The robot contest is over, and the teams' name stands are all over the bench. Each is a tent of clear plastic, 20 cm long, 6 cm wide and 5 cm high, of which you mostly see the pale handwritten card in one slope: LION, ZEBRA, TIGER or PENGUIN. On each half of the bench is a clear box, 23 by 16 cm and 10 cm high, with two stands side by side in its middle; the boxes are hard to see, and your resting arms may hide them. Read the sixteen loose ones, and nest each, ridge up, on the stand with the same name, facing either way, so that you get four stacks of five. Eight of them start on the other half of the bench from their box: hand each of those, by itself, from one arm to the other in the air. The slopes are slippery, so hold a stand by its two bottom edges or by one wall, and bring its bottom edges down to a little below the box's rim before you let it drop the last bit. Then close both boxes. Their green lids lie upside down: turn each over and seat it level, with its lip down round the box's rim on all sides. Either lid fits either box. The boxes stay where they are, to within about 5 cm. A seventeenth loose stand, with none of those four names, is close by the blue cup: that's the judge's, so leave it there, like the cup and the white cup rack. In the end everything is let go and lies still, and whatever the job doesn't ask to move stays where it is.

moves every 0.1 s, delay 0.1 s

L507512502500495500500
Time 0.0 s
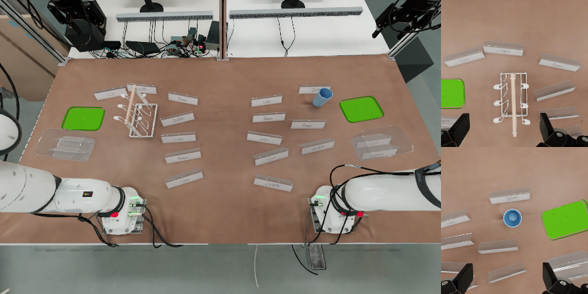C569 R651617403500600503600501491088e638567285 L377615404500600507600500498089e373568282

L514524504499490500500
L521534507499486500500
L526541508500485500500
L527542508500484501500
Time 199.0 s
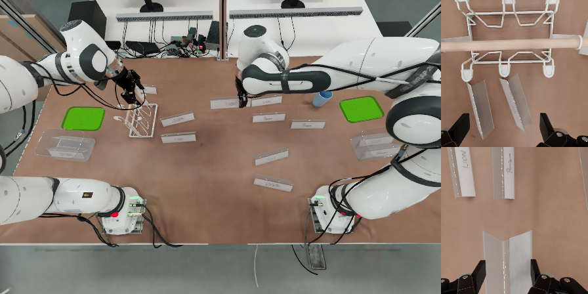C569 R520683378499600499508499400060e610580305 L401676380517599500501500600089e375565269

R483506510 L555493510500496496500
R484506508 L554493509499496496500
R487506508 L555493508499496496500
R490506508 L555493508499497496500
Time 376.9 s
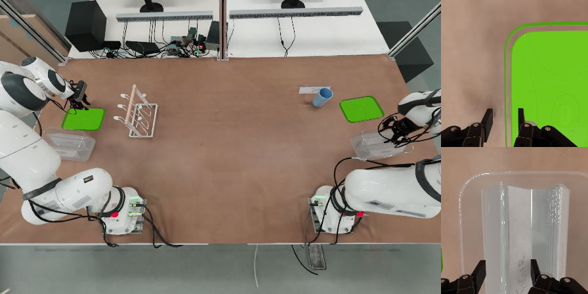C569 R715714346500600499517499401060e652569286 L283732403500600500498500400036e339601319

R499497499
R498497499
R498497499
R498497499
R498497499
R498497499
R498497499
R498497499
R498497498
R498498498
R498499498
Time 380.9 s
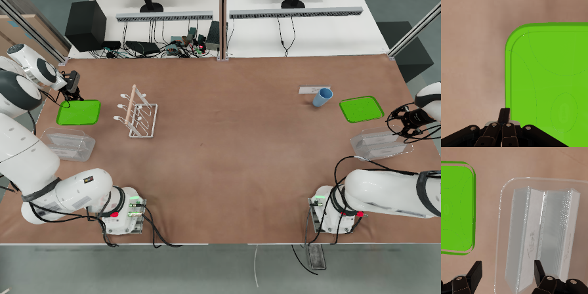C569 R709695352497599513527514405069e647565269 L285715407500600502505502400002e342595316

R449494524510488503500 L530457495497485499499
R452496526510489503500 L530460493497485499499
R455496527510490502500 L528461493497485499499
R455495527510490503500 L528459493497484500499
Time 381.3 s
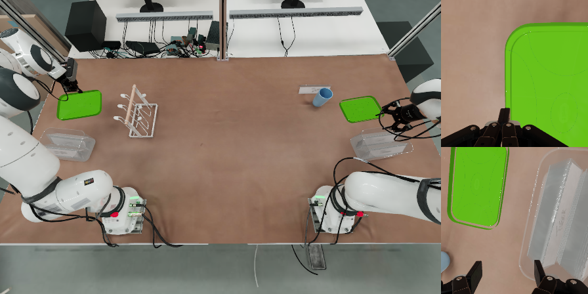C569 R695692358490597523536525410069e645565262 L293702410500600501520501402002e348589313

R455494527510490503500 L528457493498484500499
R456493526510490503500 L527457493498484500499
R456492524510490503500 L527456493498485500499
R455492523511490503500 L526457493497484500499
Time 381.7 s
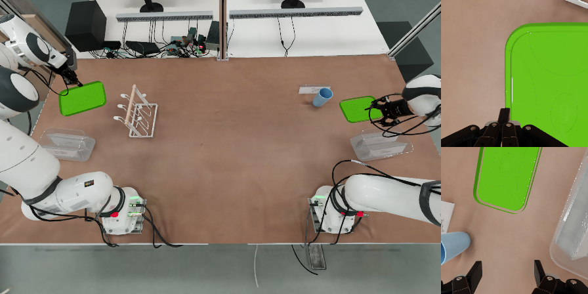C569 R682691366483594530544535417069e645565260 L302691412500600501536501407002e353584310

R456492522511490504500 L525457494497485500499
R456493521510490504500 L528460495497484500499
R456493521510490505500 L530462497497483501499
R457493521510491505500 L531466497497483501499
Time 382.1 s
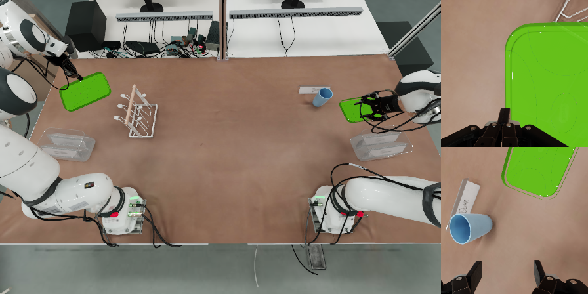C569 R668688372474589537550545426069e646565259 L311680413502600501552500414002e357581306

R456493520510491505500 L535473496497483501499
R456493519509491505500 L537479495497483501499
R456493518509491505500 L538483494497484501499
R456493518509491505500 L540488492497484501499
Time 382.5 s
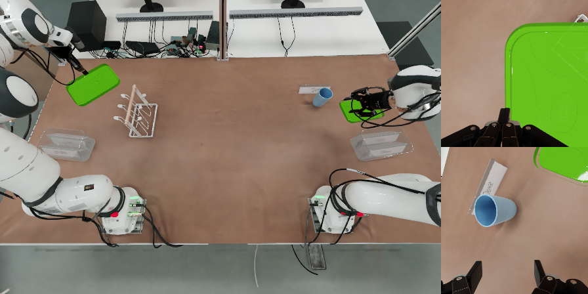C569 R655686378464584541553555435069e648565259 L323673416503600501566499425002e361579304

R456492519509491505500 L542491490497484502499
R458492519509491505500 L542493488497484502499
R458492520509491505500 L543494485498485502499
R457492521508491505500 L542494482498485502499
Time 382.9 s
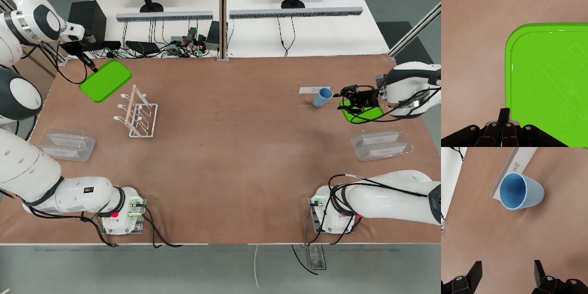C569 R640685382454577544554564445069e649566261 L337672418503600500578498438002e364578304

R458493520507491506500 L541493481498485502499
R457494520507491506500 L541493481498485502499
R457496521506490506500 L541494481499484502499
R459499521505490505500e483498532 L540494481499485502499
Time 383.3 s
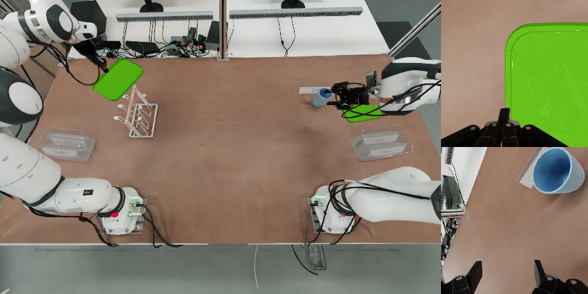C569 R626680386443568546553573457069e650566263 L351671416504600499587496452001e368576301

R459502521504490505500 L540495480499485502499
R459505521504491504500 L540495479500485503499
R458508521504491504500 L539495480500485503499
R455509520503490504500 L539495479500485503499
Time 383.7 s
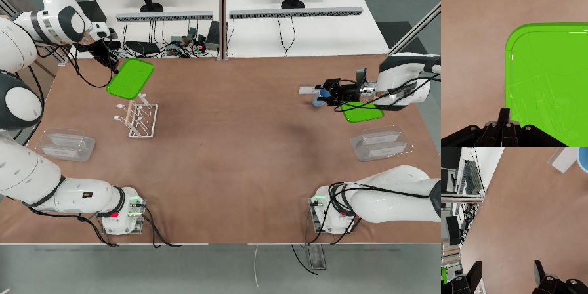C569 R612676389433559545549581467069e648565267 L365671414505600498594495467001e371574298

R454508519503490504500 L538495478500485503499
R454508519503490504500 L537495478501485503499
R454509518503490504500 L537495477501485503499
R453509517503490505500 L537495477501485503499
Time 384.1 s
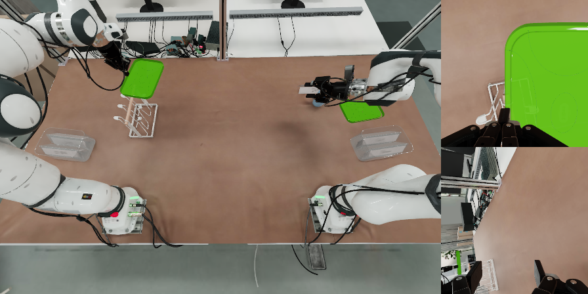C569 R598674391423550541544587477069e644565274 L380670410505600498598494484001e374572295

R453510516503490505500 L536494477501485503499
R452511515502490505500 L536494476501485503499
R451512514502490505500 L535495475501485503499
R452513513502490504500 L534495475501485503499
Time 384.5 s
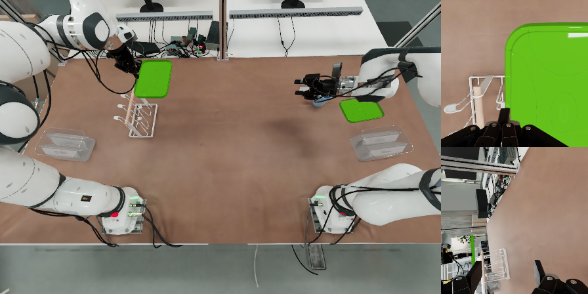C569 R584672393415540535537592485069e638566281 L393670406506600498600494500001e376571291

R451513512502490505500 L534495474501485503499
R450513511501490505500 L534495473501485503499
R450514510501490505500 L533495473502485503499
R449514509501490505500 L533495472502485503499
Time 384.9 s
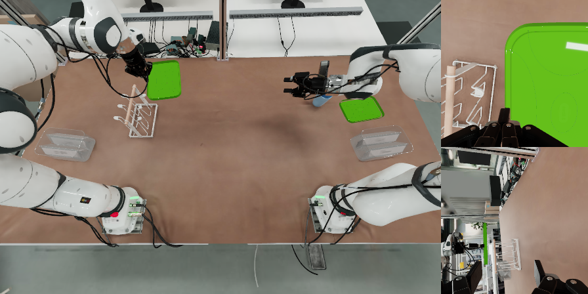C569 R570669394409530528529595492069e632568288 L407670400506600498598494517001e378570288

R448515508501490506500 L532495470502484503499
R449515507500490506500 L530495470502485503499
R449516506500489506500 L530495469502485503499
R448516506500489506500 L529495468502485503499
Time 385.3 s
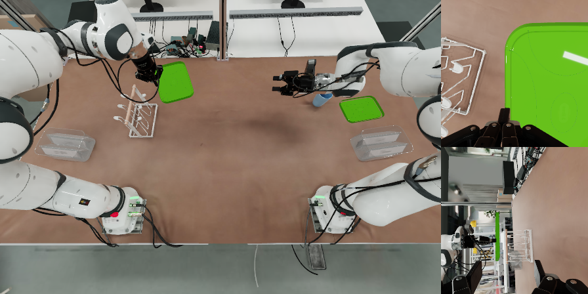C569 R556667395404520519520598497069e626571295 L419670393506600499594495533001e380569284

R448516506500489506500 L528495468502485503499
R447517506499490506500 L528495467503484503499
R446518505499489506500 L528495467503484503499
R447518504499489506500 L526495467503485503499
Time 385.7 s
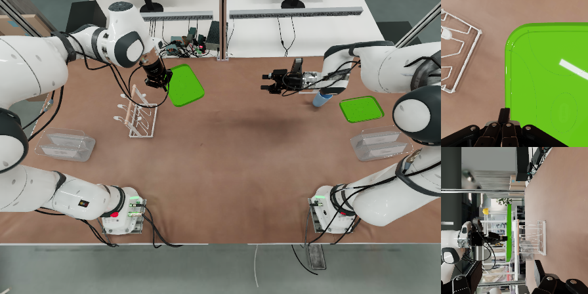C569 R542665395401510510510599500069e619576302 L431669385506600499587496549001e381568281

R446519504499490506500 L526494466503485503499
R445520504499491505500 L525495466503485502499
R446520503498492505500e476531530 L524495466503485502499
R445521502498494502500e477527524 L525495467503485502499
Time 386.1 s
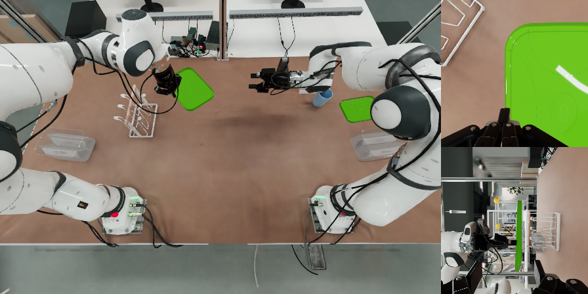C569 R527663395400501501501600501069e613581308 L443669376505600500578496563001e382567277

R446520502498496500500 L527495468503484502499
R448520504498498499500 L528495470503485502499
R449521505498499498500 L530496475503488502499
R451522504497499497500 L528496481503492502499
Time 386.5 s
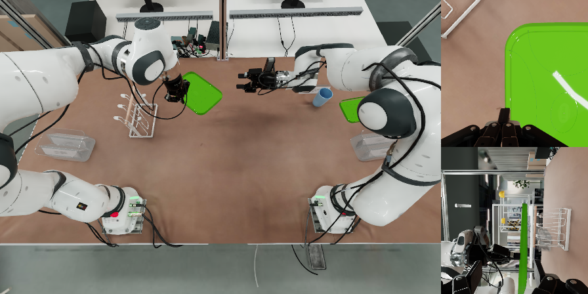C569 R513663394400497497497600502069e609585311 L454669367505600500566496575001e383567274

R454524503497499496500 L524496488503495502499
R464525503496499496500 L517497494503497502499
R472525503496500496500 L515497500503498502499
R478525504495500496500 L514497504503499503499
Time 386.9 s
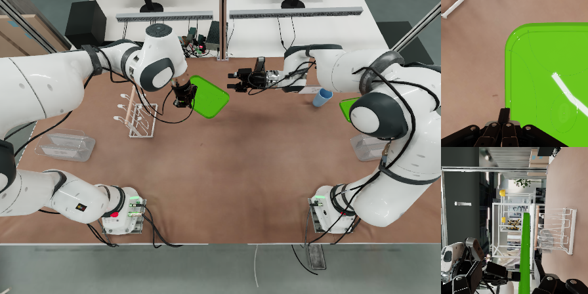C569 R502662393400497496497600504069e605587312 L462668362505600501561496579001e384567273

R482524504495500496500 L515498506502500503499
R483524503495500496500 L514499507502501503499
R483524503495500497500 L512499507502501503499
R483524502495500497500 L510499507502501503499
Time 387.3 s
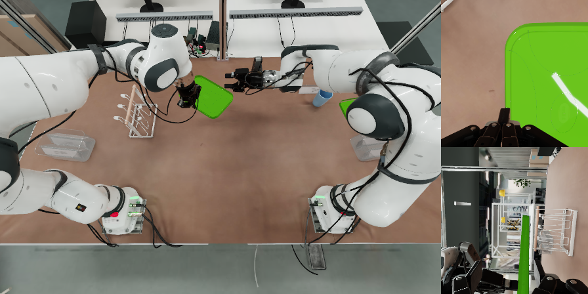C569 R499662394400497496497600504069e604588312 L467668362506600501561495579001e385567275

R483524502495500496500 L509498506502501503499
R484524502495500496500 L509498505502501504499
R485524502495500496500 L507497505503501504499
R486524502495500496500 L504497504502501504499
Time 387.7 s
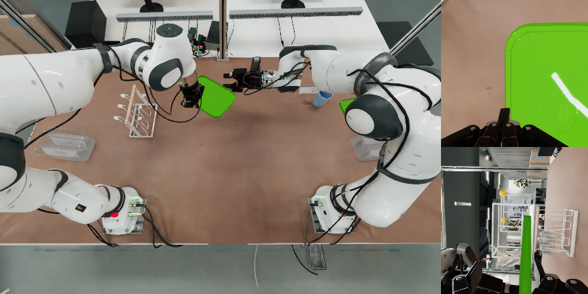C569 R497663394400497496497600504069e603589312 L470668362506600501561495579001e386568277

R488524502495500496500 L501497504502501504499
R489524502494500496500 L498497504502500504499
R489524502494500496500 L497497504502500504499
R490524502495500496500 L497497504502501504499
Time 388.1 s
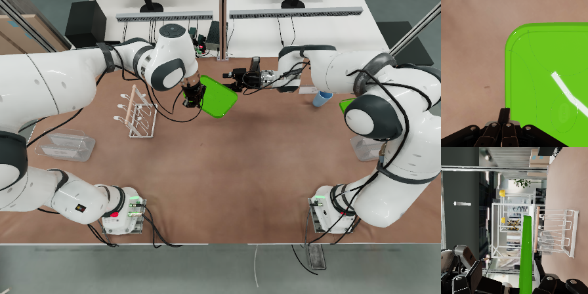C569 R497663394400497497497600504069e602589312 L471668362506600502561495579001e387568278

R490521501496499497500 L498497503501501503499
R493514501497499499500 L498498502
R496507502 L498500502
L498501501
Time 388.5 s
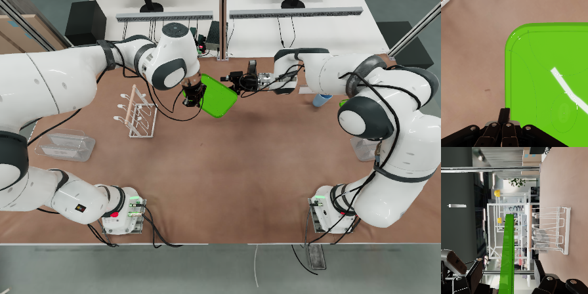C569 R494669394400500496500600500069e600592314 L471667363503600503562496579001e387568278

R502496501 L498501501
R503495499
R503496499
R504497498
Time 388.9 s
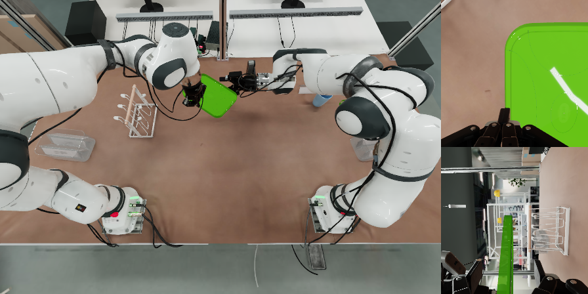C569 R493669395400500496500600499069e600593314 L471668363503600503561496579001e388568278

R504497498
R504497498
R504497498
R503497498
R503497497
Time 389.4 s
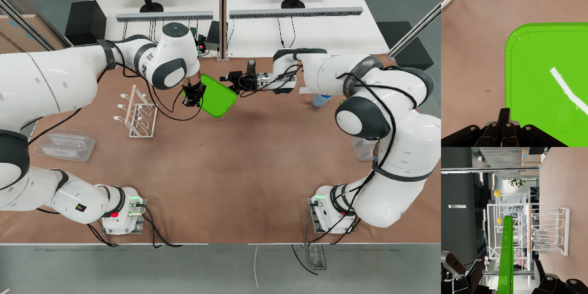C569 R494669395400500496500600499069e600593314 L471668363503600503561496579001e388568278

R502497496
R502498496
R502500496
R501500497
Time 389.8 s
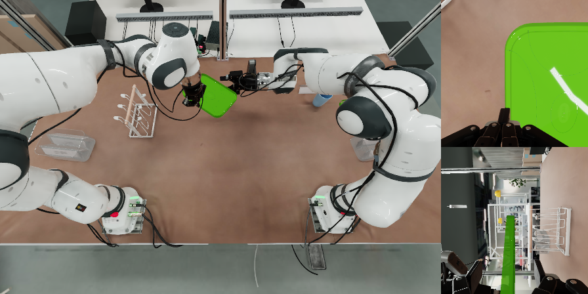C569 R494668395400499496499600499069e600592314 L471668363503600503561496579001e388568278

R501501498
hold
hold
hold
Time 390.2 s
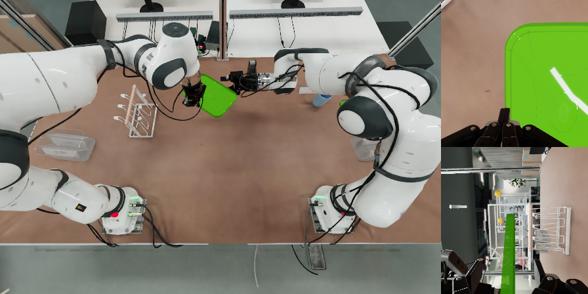C569 R494668394400499496499600499069e600592314 L471668363503600503561496579001e388568278

hold
R497500501501499500460
R495500501500499500460
R495501502500499500460
R496501502500499500460
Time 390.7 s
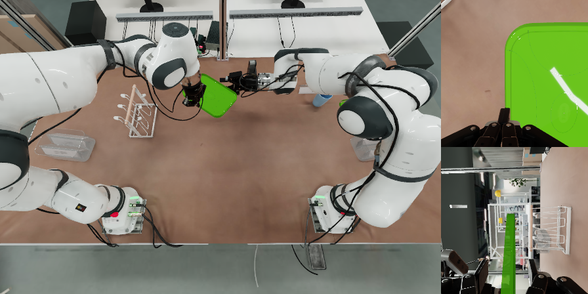C569 R494668394400499496499600499048e600592314 L471668363503600503561496579001e388568278

R496501502500499499460
R496501502500499499470
R496501502500499499478
R496501502500499499485
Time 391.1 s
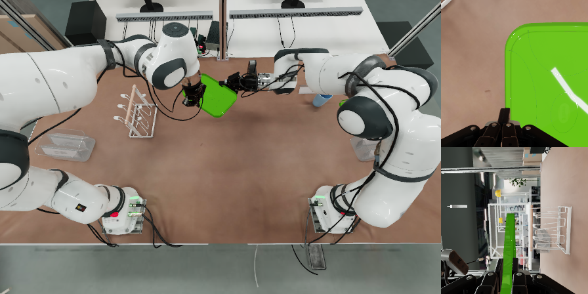C569 R494668394400499496499600499015e600592314 L471668363503600503561496579001e388568278

R496501502500499499485
R496502502500499499485
R496502502
R497503502
R497504501
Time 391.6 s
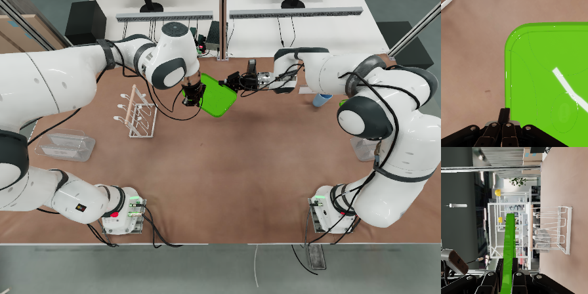C569 R494668394400499495500600499014e600592314 L470667363503600503561496579001e387568278

R497504501
R498504501
R499503500 L501501499
R499503500 L501501499
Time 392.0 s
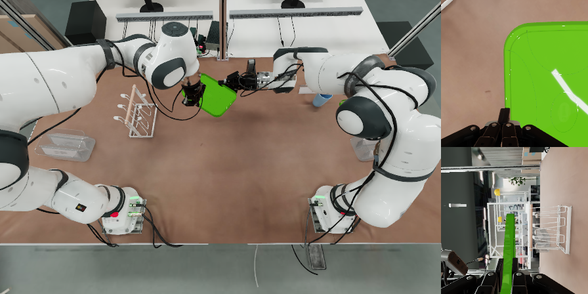C569 R493668395400500495500600499014e600592314 L470667363503600503561496579001e387568278

L502500499
L502500499
L502500499
L502500499
L502500499
L502500500
L502500500
L502500500
L502500500
L502499500
L502499500500500499540
L502499500500500499540
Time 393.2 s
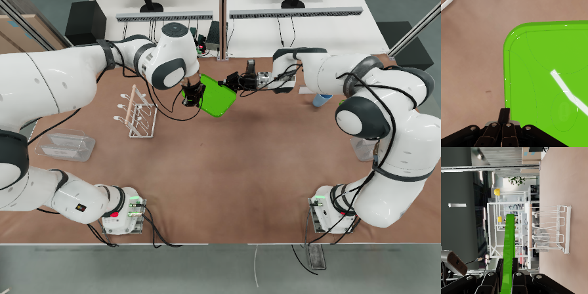C569 R493669395400500495500600499014e600593315 L470668363502600503562496579001e387568278

L502499500500500499540
R501498500 L500500500500499500540
R501496500 L498500501500499500540
R501496500 L497500501500499500530
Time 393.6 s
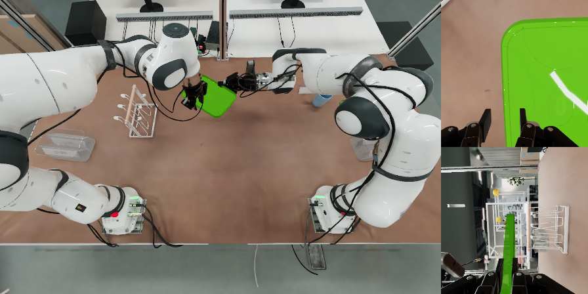C569 R493670394400501495501600498014e599593315 L471667363503600503562496578047e388568278

R501496500 L497500501500499500518
R501496500 L497500501
R502497500 L497500501
R502497500 L498500501
